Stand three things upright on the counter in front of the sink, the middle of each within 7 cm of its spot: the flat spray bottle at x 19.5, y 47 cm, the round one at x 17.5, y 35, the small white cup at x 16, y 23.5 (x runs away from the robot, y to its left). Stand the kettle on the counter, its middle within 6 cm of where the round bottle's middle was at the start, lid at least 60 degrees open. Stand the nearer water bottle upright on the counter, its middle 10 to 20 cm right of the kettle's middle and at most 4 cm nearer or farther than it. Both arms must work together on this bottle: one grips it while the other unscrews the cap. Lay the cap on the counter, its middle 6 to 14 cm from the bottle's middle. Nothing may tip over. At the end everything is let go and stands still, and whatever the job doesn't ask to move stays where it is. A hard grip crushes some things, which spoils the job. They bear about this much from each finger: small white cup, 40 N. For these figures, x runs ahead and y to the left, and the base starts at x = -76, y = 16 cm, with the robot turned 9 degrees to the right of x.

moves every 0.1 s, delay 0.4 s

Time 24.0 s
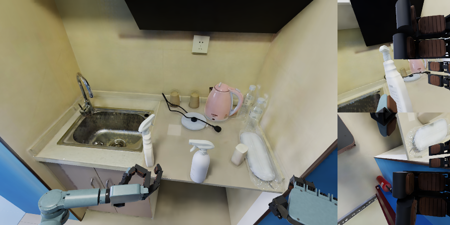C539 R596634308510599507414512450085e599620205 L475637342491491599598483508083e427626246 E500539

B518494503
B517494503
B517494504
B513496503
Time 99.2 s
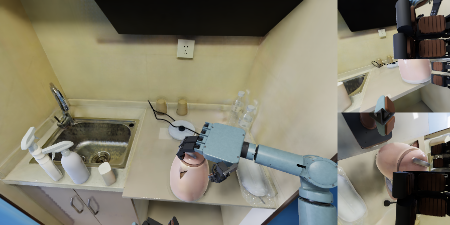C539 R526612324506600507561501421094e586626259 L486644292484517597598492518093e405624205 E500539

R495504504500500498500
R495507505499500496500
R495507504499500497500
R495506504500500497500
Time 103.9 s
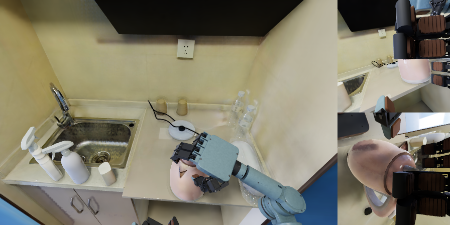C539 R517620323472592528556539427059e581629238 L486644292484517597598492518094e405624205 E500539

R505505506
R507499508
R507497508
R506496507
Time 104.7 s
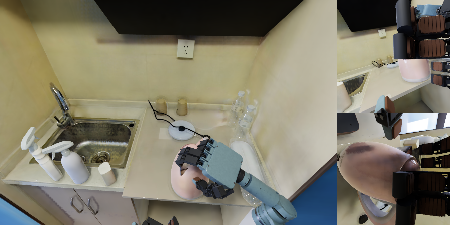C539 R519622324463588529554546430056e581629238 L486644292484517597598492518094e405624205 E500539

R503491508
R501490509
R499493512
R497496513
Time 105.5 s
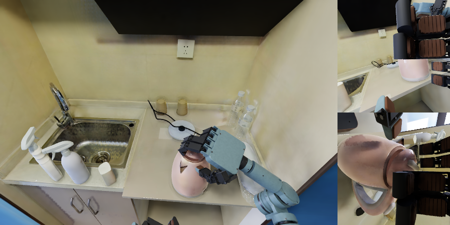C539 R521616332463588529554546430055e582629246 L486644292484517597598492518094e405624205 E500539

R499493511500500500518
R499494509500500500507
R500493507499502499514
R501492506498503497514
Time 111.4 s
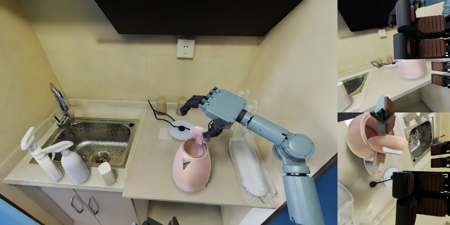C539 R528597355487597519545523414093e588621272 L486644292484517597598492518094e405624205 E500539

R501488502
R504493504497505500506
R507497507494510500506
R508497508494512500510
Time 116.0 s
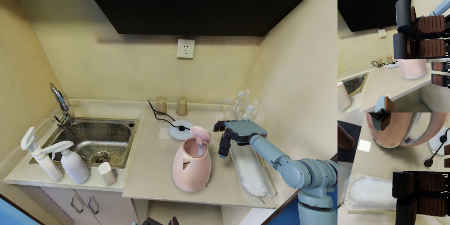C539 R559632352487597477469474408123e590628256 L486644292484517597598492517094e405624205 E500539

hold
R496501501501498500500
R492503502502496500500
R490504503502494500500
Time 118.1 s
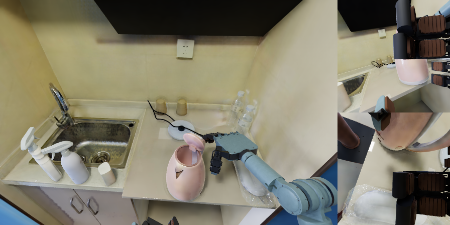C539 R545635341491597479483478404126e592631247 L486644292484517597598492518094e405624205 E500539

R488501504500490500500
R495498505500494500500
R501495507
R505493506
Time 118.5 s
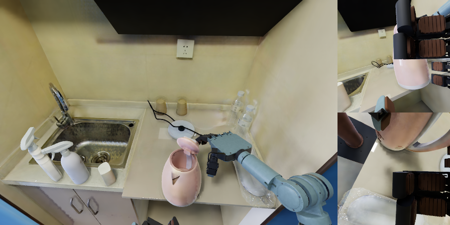C539 R539635341493597477496477403125e596630250 L486644292484517597598492518094e405624205 E500539

R508491504500502500500
R507493503500503500500
R506492501501503500500
R508490500501504500500
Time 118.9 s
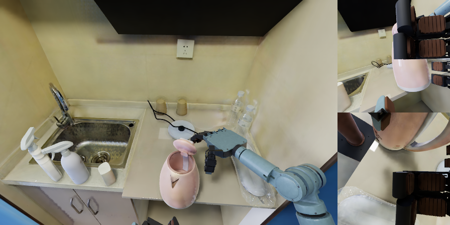C539 R538633343494597477502477403125e598629255 L486644292484517597598492518094e405624205 E500539

R508489500500504500500
R505493500
R505492500500502500500
R507490500500503500500
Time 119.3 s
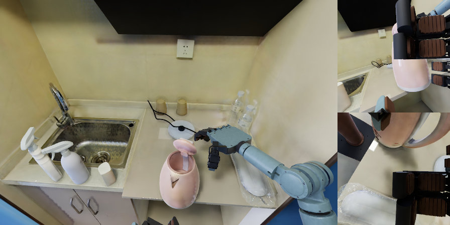C539 R542629344494597478497478402125e597629257 L486644292484517597598492518094e405624205 E500539

R504493501
hold
hold
hold
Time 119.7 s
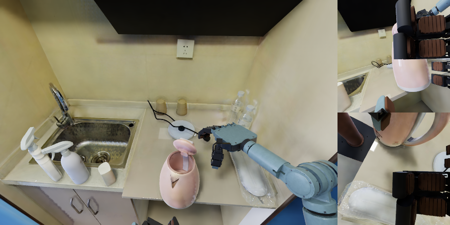C539 R545626344493597478493477403125e596629257 L486644292484517597598492518094e405624205 E500539

R502502503500500498500e499500501
R506507511501500494500e498499505
R512512522503501488500e497497509
R519516532504501482500e496495515
R524518538504500477500e494493519
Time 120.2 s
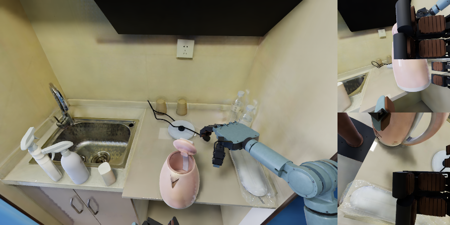C539 R545625345494597479492478403125e596628259 L486644292484517597598492518094e405624205 E500539

R528518543504499472500e493491522
R531516544504498468500e493489524
R533512544504497465500e493488524
R533506542504496464500e493486523
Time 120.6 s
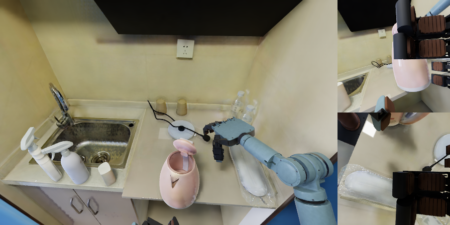C539 R554632358521596484486486402125e594626264 L486644292484517597598492518094e405624205 E500539

R532499541503495463500e493485523
R529495537502495464500e493485522
R525489533502495466500e493485519
R520487528502495469500e494487516
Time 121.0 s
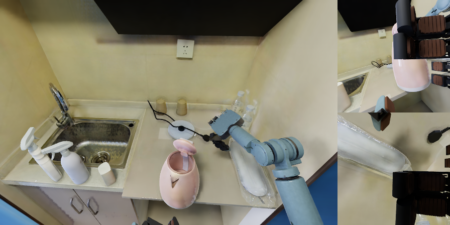C539 R569637377569572493488501401125e591621274 L486644292484517597598492518094e405624205 E500539

R514487523501495475500e496489513
R509489517500496481500e497491510
R504493509500498489500e498495506
R502498503500499496500e499499502
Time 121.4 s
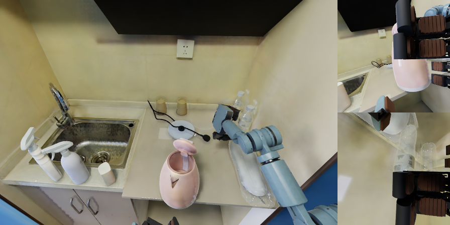C539 R580633392596527501499509400125e588615282 L486644292484517597598492518094e405624205 E500539

hold
hold
hold
hold
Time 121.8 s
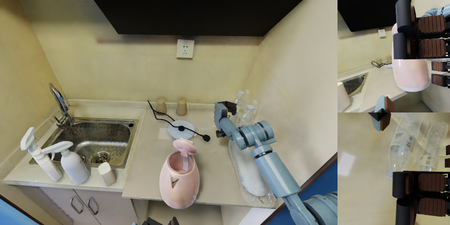C539 R583629397600508505505509401125e587612285 L486644292484517597598492518094e405624205 E500539

R505501500500500500494
R510502501500500500494
R513503501500500500488
R514503500500500500490
R513503500
R513504500500501500490
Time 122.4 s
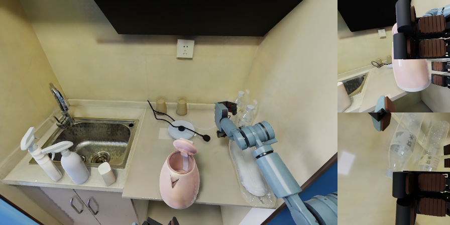C539 R585630397600508505505509401119e588612285 L486644292484517597598492518094e405624205 E500539

R514503500500501500489
R513503501
R511504503500500500486
R510506504500500500485
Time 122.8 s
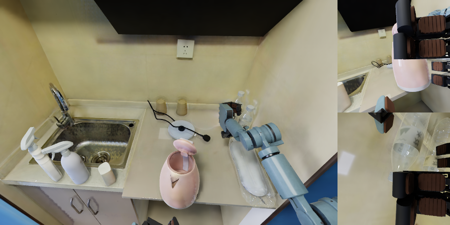C539 R590631397600508505504509401100e592613285 L486644292484517597598492518094e405624205 E500539

R506506505500500500487
R503505505500500500491
R501502503500500500474
R500500501500500500477
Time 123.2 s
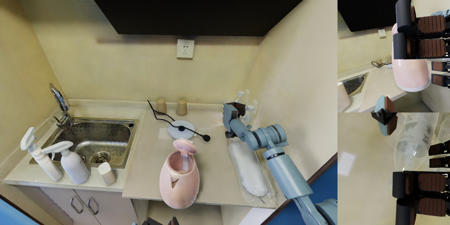C539 R595633398600509505504509401078e595614285 L486644292484517597598492518094e405624205 E500539

hold
hold
hold
hold
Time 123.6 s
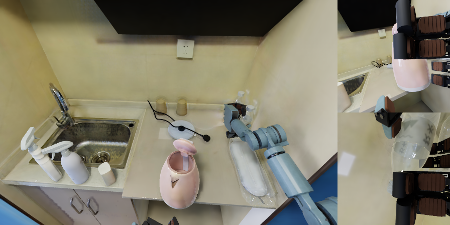C539 R596634399600509505504509400058e595613285 L486644292484517597598492518094e405624205 E500539

R500495500
R500490500
R499487500
R498486500
R497485501e493498501
R498490501e493499500
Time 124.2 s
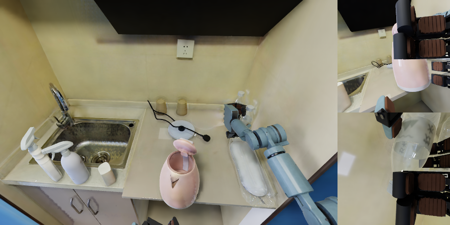C539 R595632399599509505504508400057e595613286 L486644292484517597598492518094e405624205 E500539

R497493500
R497489500
R496486500
R497490500
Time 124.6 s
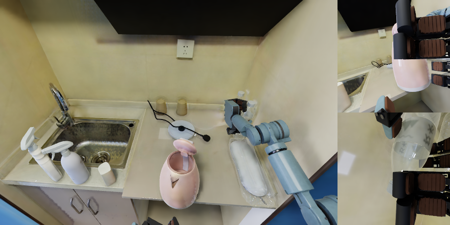C539 R595627399600509505504509400057e594612287 L486644292484517597598492518094e405624205 E500539

R498490501
R497487501
R498491501
R500498500
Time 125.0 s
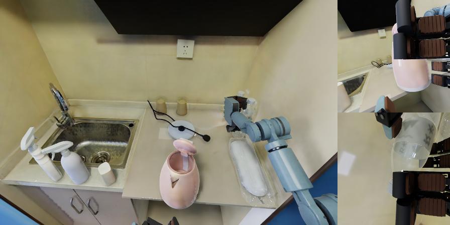C539 R594623399600509505504509400057e593611287 L486644292484517597598492518094e405624205 E500539

Re495501498
Re495501498
hold
hold
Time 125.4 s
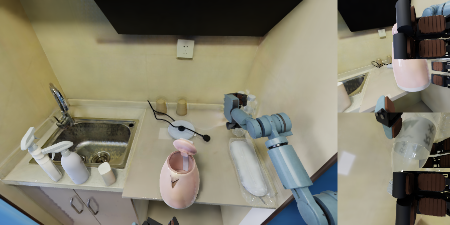C539 R593619399599509505504509400057e592610288 L486644292484517597598492518094e405624205 E500539

hold
hold
hold
hold
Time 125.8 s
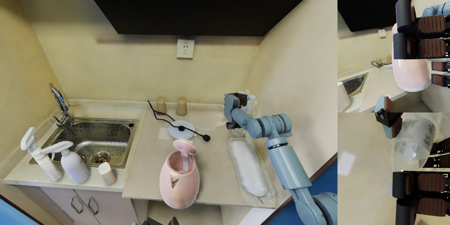C539 R593620399599509505504509400057e591610288 L486644292484517597598492518094e405624205 E500539

R499499499e501501499
R499497496502499500500e505505496
R498495493503497500500e510510492
R495494488504495500500e514513488
R490494482504493500500e518516484
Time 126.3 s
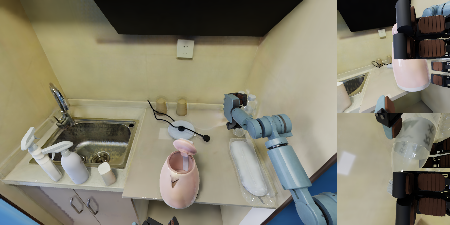C539 R593619399599509505504509400057e592611287 L486644292484517597598492518094e405624205 E500539

R483496476504490499500e522517481
R476499469504488499500e524518477
R469503461502485499500e525517475
R463508455500483498500e526515473
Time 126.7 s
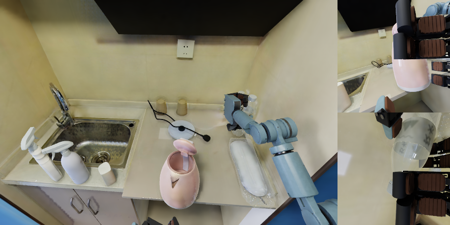C539 R590617394599509512511514402057e597615283 L486644292484517597598492518094e405624205 E500539

R460514449499482498500e525513473
R458517444498482498500e524511472
R460518441497482499500e522508474
R465519444495483499500e520506476
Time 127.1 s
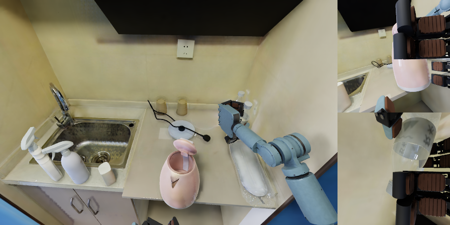C539 R576618378594507534533517407057e607622273 L486644292484517597598492518094e405624205 E500539

R472516450495486498500e515504481
R479512460497489499500e512502485
R489508476498494500500e508501491
R497503491e502500497
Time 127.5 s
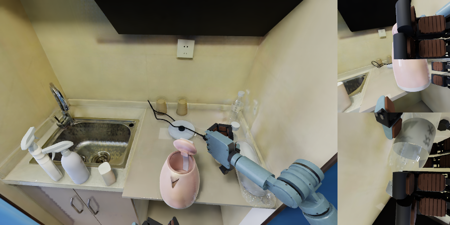C539 R559625353581508559558512419057e616625262 L486644292484517597598492518094e405624205 E500539

hold
hold
hold
hold
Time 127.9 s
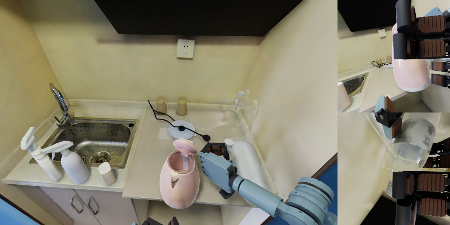C539 R553629341574509566566509425057e620626258 L486644292484517597598492518094e405624205 E500539

R500502500
R500504500
R500507500
R500510500
R500511500
R500510500
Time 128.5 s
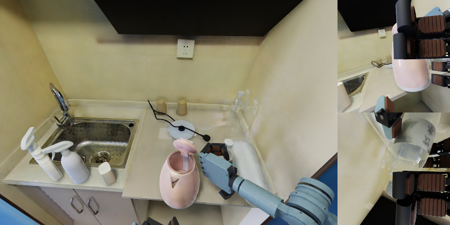C539 R553629341574509566566509425057e620626257 L486644292484517597598492518094e405624205 E500539

R500508500
R501506500
R501503500500500500525
R500501500500500500525
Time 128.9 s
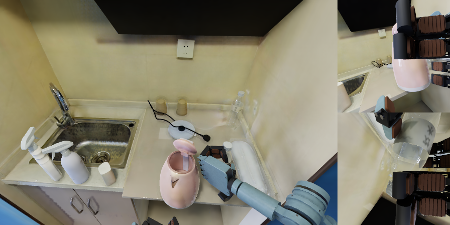C539 R553633341574509566566509425057e621627255 L486644292484517597598492518094e405624205 E500539

R500501500500500500511
hold
hold
hold
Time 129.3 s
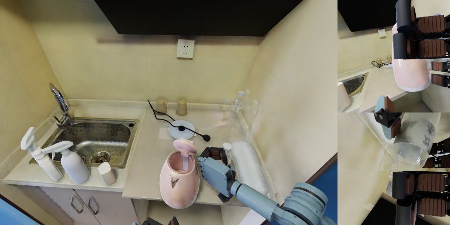C539 R553634341574509566566509425070e621627255 L486644292484517597598492518094e405624205 E500539

R501497499500500500508
R501493497500500500508
R501490496500500500513
R501488495500500500511
R501492497500500500505
R499492498
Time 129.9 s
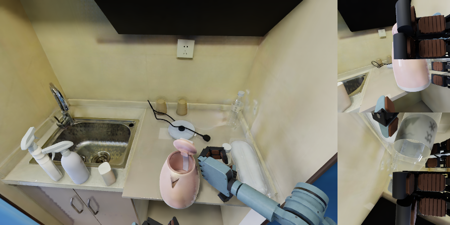C539 R553632341574508567566510425077e621627255 L486644292484517597598492518094e405624205 E500539

R498489498
R498488498
R498487498
R497487498
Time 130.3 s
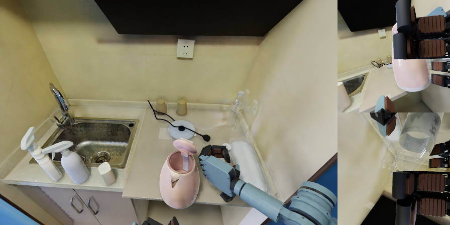C539 R553628339574508567566509425086e621627256 L486644292484517597598492518094e405624205 E500539

R497486498
R497487498
R497487498
R498492499
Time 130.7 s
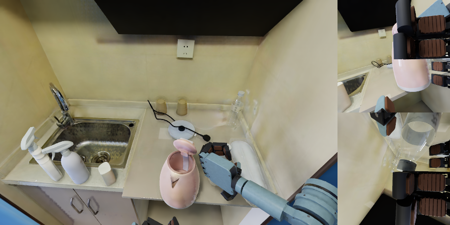C539 R553623338574508567566509425086e618626258 L486644292484517597598492518094e405624205 E500539

R499498500
hold
hold
R500499501e499500501
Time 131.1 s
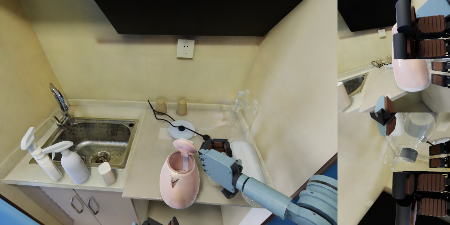C539 R552618338574508567566509425086e616626261 L486644292484517597598492518094e405624205 E500539

R502496502500503502500e496500503
R505492504499507505500e492500505
R507486507499509508500e488500508
R508482508500511511500e486499509
R510480508499514514500e482498511
R512479507498516516500e479497513
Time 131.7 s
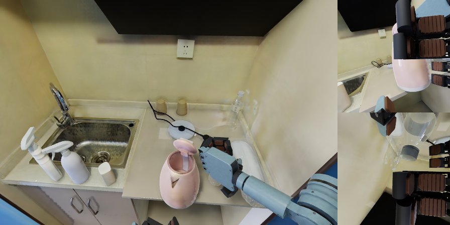C539 R553617339577512563562511422086e613626263 L486644292484517597598492518094e405624205 E500539

R513476506499518520500e476496513
R513477504499519523500e475495513
R513479501497520526500e473493514
R511479498497520528500e471491514
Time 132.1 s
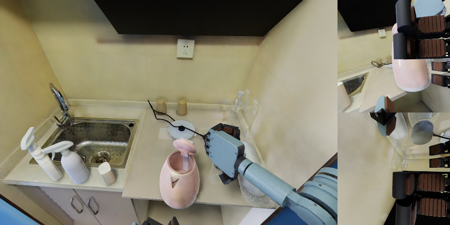C539 R558609342584531544540519410087e606625267 L486644292484517597598492518094e405624205 E500539

R508480496498520531500e471490513
R506482495498520533500e472489511
R504485494497520535500e471488510
R500486493497518535500e472487509
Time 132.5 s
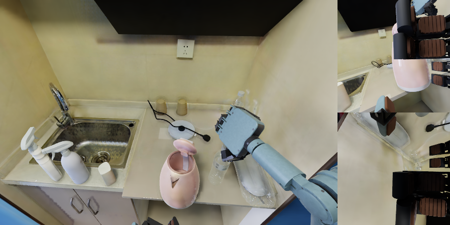C539 R564599343574565516501523403087e594622273 L486644292484517597598492518094e405624205 E500539

R497487492497518535500e473486508
R495488492497517535500e474486507
R493488492497515533500e477486505
R493490493497514530500e479487504
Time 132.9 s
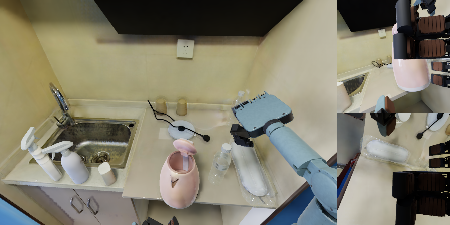C539 R565593340531595495462508408087e582617277 L486644292484517597598492518094e405624205 E500539

R493491494497513527500e481488502
R494492494497511523500e484490501
R494493495498508519500e488492501
R496496497499505513500e493495500
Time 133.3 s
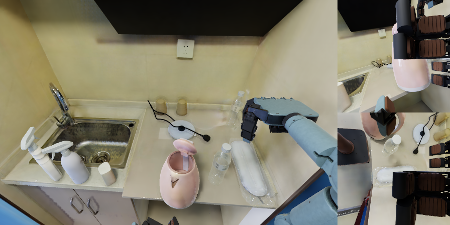C539 R563588337478597489444478420087e573611279 L486644292484517597598492518094e405624205 E500539

R498498499499503508500e496497500
Re498499500
hold
hold
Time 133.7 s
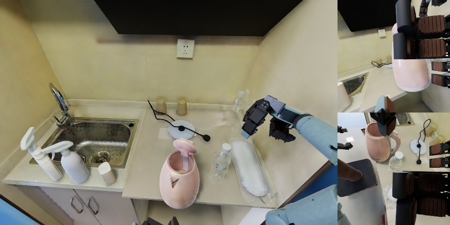C539 R561585335450586490444459428087e567608280 L486644292484517597598492518094e405624205 E500539

hold
hold
R495498502501499498500e500500500
R481494509504494493500e499500500
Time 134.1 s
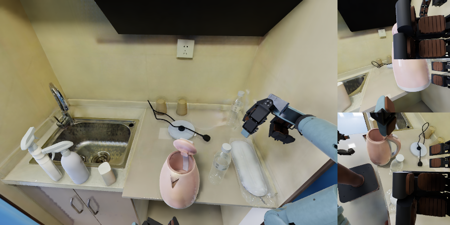C539 R561585335447584490444457429087e566607280 L486644292484517597598492518094e405624205 E500539

R461492517507488487500e498501500
R442493520509484482500e498500501
R429499518510481480500e498500502
R421508514510479479500e499500502
R423518508508480480500e499499503
R433524504506483483500e499499503
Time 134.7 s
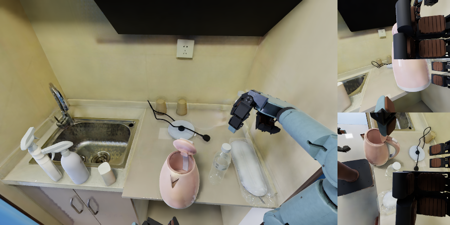C539 R545582341464593492450474418087e566607280 L486644292484517597598492518094e405624205 E500539

R450524501505487487500e500500502
R471517500503492492500e501500502
R491507500500497497500e500500501
R499502500
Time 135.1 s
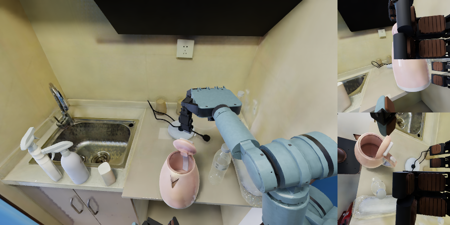C539 R513588345493600499472497404087e566607281 L486644292484517597598492518094e405624205 E500539

hold
hold
hold
B500497494
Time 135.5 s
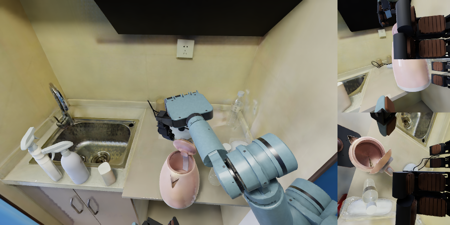C539 R505592345500600501479501402087e566607281 L486644292484517597598492518094e405624205 E500539

B500495489
B500493484
B501491481
B501491480
B501491480
B502491480
B502491480
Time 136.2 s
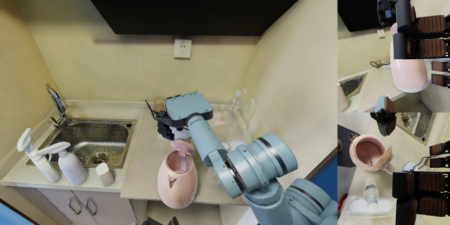C539 R507592345500600501479501402087e567607281 L487644292485517597598492517094e405624206 E500539

B502491479
B502491479
B502491479
B502491479
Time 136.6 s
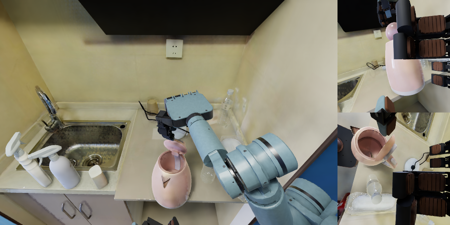C539 R509590344500600501477501403087e568605279 L488643292486517598598492515094e405623207 E500539

B502491480
B502491480
B502491479
B502491479
